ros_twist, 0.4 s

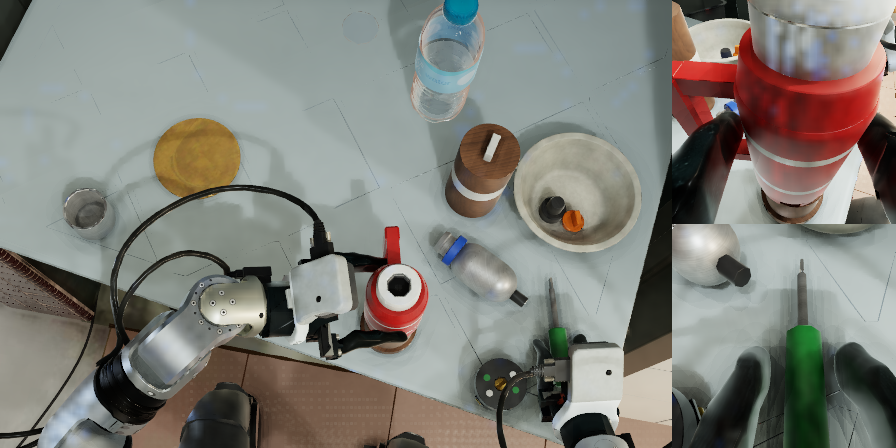R 271 -243 13, 84 18 -51, 20 -98 -1, 31. L 270 -54 125, 25 -90 -35, -96 -27 0, 59. Camera 87 -28 937, 30 4 -95, 15 -99 0

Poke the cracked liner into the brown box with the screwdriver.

right_twist: {linear: {x: 0.000, y: -0.002, z: 0.000}, angular: {x: 0.00, y: 0.00, z: 0.00}}
right_gripper: {position: 0.004}
left_twist: {linear: {x: 0.002, y: -0.002, z: 0.007}, angular: {x: -0.02, y: -0.04, z: 0.01}}
left_gripper: {position: 0.046}
